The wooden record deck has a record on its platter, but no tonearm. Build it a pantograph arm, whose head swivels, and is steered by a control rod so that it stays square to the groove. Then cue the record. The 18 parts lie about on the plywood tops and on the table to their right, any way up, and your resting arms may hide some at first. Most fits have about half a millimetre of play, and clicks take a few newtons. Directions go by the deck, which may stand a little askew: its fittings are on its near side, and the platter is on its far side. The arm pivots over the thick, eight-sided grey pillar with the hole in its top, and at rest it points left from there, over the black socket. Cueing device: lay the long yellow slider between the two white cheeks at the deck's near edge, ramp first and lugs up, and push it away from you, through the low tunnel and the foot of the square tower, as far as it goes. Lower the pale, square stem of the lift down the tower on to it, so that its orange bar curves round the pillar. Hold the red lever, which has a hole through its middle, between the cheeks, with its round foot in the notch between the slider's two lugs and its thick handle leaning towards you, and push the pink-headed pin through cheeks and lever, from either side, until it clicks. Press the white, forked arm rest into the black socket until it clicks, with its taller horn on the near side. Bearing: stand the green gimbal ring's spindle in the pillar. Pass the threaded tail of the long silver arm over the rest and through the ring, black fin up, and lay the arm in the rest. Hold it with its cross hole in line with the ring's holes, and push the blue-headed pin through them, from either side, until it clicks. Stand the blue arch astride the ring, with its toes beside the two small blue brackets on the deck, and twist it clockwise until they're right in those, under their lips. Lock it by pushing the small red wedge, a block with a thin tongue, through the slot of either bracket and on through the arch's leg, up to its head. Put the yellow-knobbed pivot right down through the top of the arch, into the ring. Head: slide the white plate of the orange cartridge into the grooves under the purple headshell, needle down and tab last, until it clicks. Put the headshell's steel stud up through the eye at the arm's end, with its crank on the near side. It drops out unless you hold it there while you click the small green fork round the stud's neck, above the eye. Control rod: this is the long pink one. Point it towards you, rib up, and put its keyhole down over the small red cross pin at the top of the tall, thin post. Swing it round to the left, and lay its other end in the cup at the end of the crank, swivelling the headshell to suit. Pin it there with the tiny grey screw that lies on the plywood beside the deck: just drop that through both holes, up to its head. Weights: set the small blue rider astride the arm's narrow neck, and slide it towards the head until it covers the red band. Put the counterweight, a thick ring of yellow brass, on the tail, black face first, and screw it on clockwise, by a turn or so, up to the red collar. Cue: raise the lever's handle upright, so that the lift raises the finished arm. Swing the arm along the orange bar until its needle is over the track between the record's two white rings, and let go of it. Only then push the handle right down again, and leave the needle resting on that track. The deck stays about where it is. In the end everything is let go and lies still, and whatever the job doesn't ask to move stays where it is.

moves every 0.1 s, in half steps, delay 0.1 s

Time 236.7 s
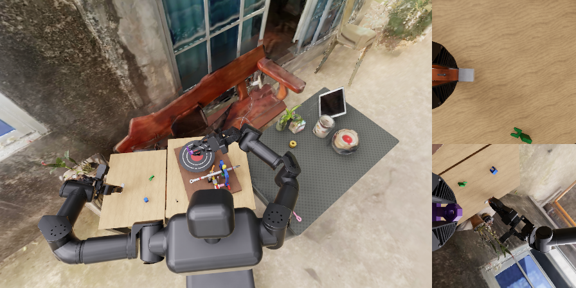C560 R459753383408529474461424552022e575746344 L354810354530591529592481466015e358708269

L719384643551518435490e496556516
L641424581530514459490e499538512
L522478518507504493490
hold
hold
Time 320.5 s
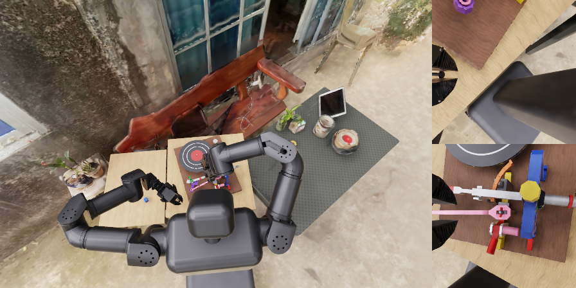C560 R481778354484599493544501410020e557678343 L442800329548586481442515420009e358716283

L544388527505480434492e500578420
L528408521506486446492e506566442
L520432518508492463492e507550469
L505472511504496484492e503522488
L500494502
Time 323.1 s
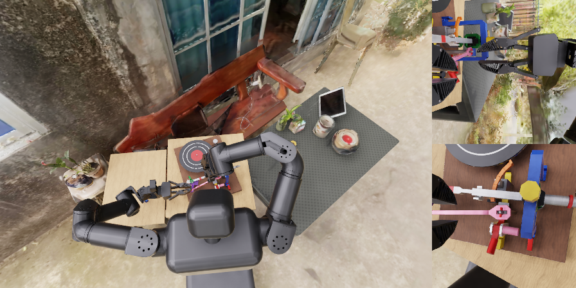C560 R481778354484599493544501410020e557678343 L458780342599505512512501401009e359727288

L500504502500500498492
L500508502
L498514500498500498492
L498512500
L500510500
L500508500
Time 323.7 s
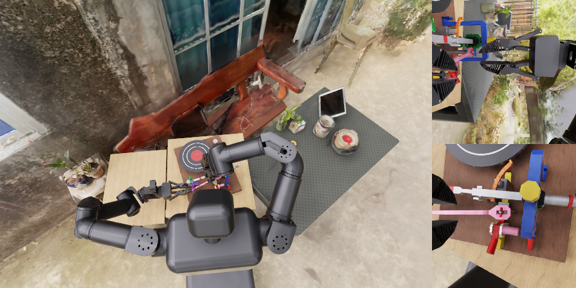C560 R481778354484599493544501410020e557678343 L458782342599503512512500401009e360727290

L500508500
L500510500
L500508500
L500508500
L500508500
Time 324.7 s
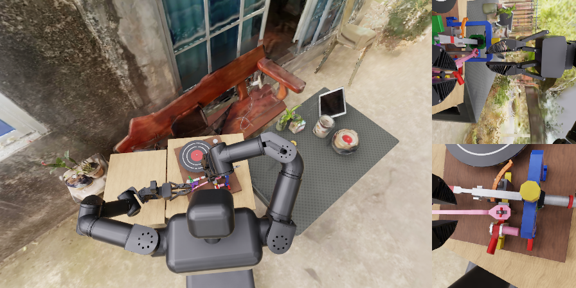C560 R481778354484599493544501410020e557678343 L458785342599503512512500401009e361729293

L500508500
L500506500
hold
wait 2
L500500498500500498516
L500500498500500498516
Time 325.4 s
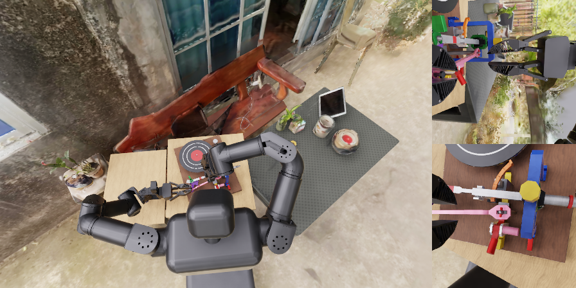C560 R481778354484599493544501410020e557678343 L458786342599503512512500401010e362729294

L500502500500500500514
L500500502500500500506
hold
hold
hold
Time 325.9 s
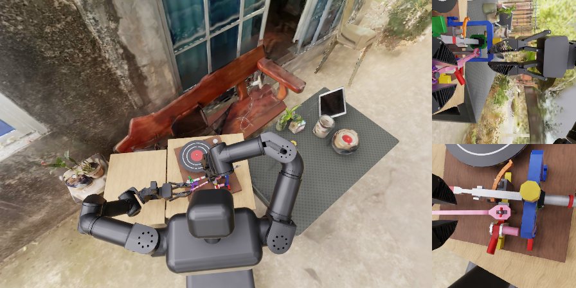C560 R481778354484599493544501410020e557678343 L458786342599503512512500401024e361729293

hold
L492492499
L484482496
L478478498
L478478498
L480478500
L480476500
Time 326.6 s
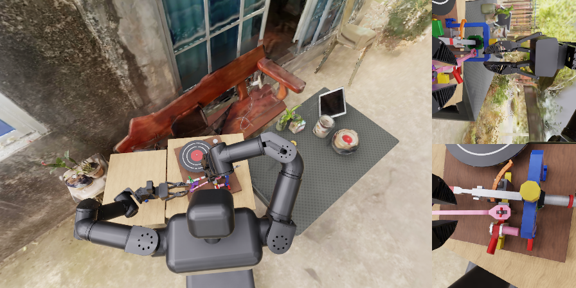C560 R481778354484599493544501410020e557678343 L454782341599503512512500401024e360728288

L480476498
L484482498
L494490499
hold
hold
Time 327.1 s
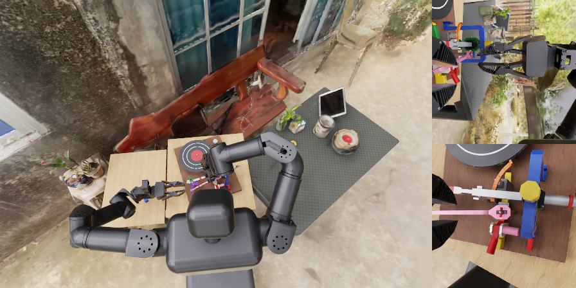C560 R481778354484599493544501410020e559678343 L450778341599502512512500401024e358727282

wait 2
R511480531498514500500e514502499
R547438593492546501500e547512497
R579408633483572506500e575522494
R574422606481562508500e563522494
R533464548489528507500e528512497
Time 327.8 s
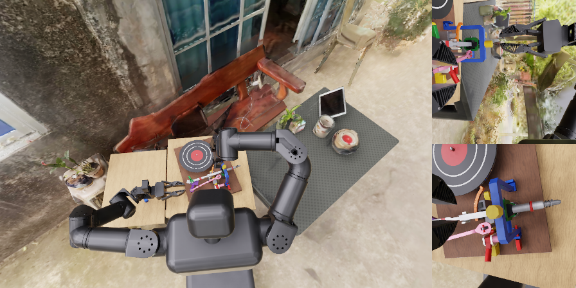C560 R493766371481598491512493401020e566680342 L450778341599503512512500401024e358726282

R503494510498506502500
hold
hold
hold
R505506513500506504500e506506501
R518524544495524512500e522518502
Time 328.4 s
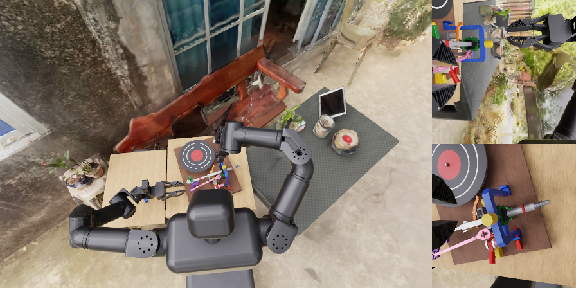C560 R495763376477597490504491401020e571683342 L450778341599503512512500401024e358726282

R547550591492550521500e540536502
R590576638493574527500e558552500
R647598674497594528500e571564495
R720620689502610522500e576572488
R657580613501568508500e545546491
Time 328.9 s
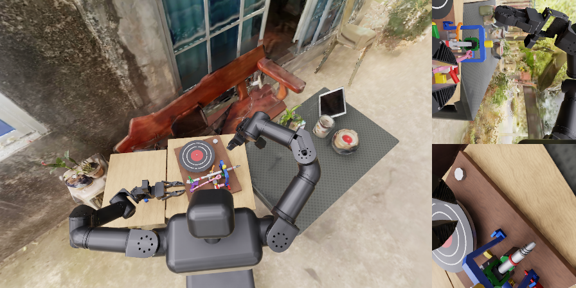C560 R516779406456589508451483414020e582692341 L450778341599503512512500401024e358726282

R705586597504572500500e546546485
R786598610514598499500e559556474
R751590566505574492500e549544477
R743576521503564486500e538538478
R778558518514576483500e541538472
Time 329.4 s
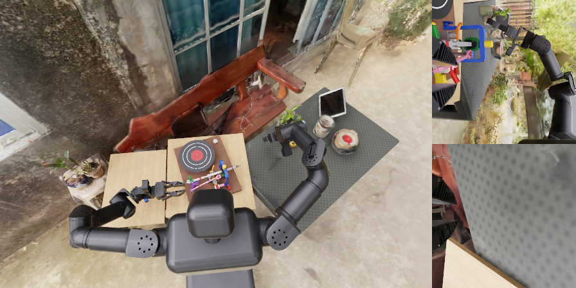C560 R575800432474587543406488467020e596705336 L450778341599503512512500401024e358726282

R728554491506556483500e535530475
R663536475501538486500e522522482
R617514492505528490500e513516489
R586516485503518492500e511512491
R519506494
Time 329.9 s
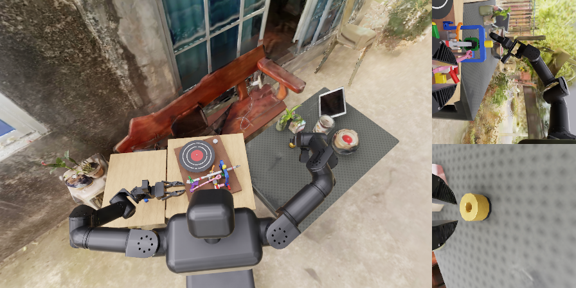C560 R619810429502586550400500503020e601710332 L450778341599503512512500401024e358727281

hold
hold
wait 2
L494504501500498502500e499500490
L479518504499496510500e497504472
L457536506500492520500e495506447
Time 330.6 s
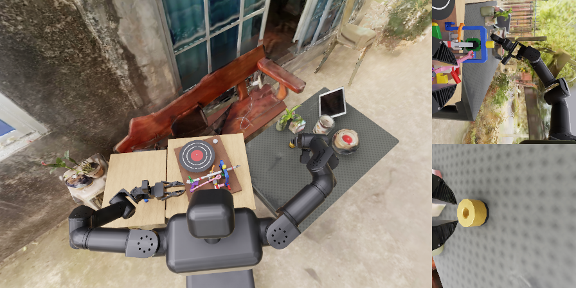C560 R620810428502586551400500504020e601710331 L449779341599505513513500401024e358727279

L429550509499488528500e498506425
L396564509494482536500e501502408
L364574508492474543500e507496396
L335572499487468549500e515488391
L315562483483466551500e521480394
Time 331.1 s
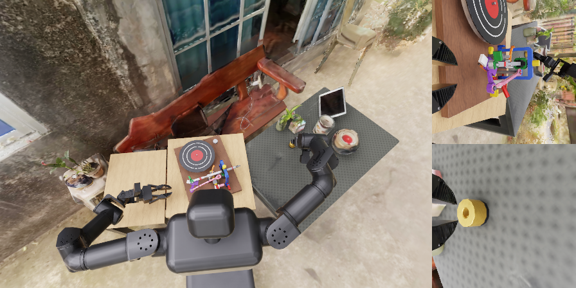C560 R620810428502586551400500504020e601710331 L420797342587540528530501405024e359726256

L308548466481466548500e526476402
L323532458480466540500e528474420
L355518459483472532500e524476440
L411506471490484521500e516484463
L465500488497494508500e508492485
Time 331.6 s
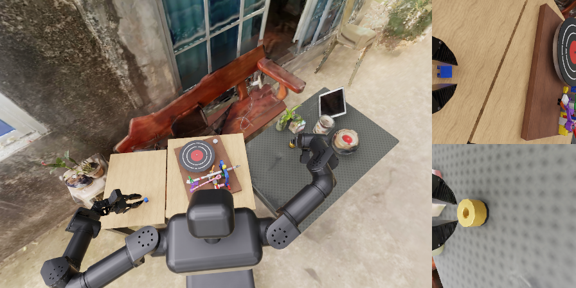C560 R620810428502586551400500504020e601710331 L382805332561570538553500415024e364722238

L492500497
hold
hold
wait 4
L504510502500500500518
L510520505500500500518
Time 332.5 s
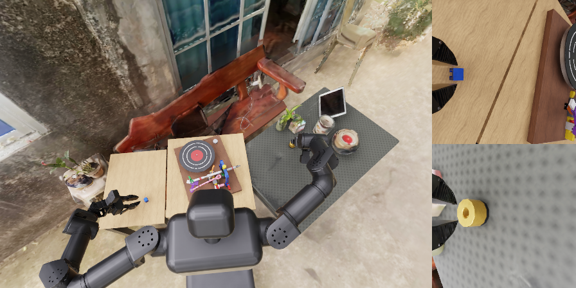C560 R620810428502586551400500504020e601710331 L381805332560570538553500415026e365721237

L514528505500500500514
L510522505500500500506
L510520505
L509522509
L513526509
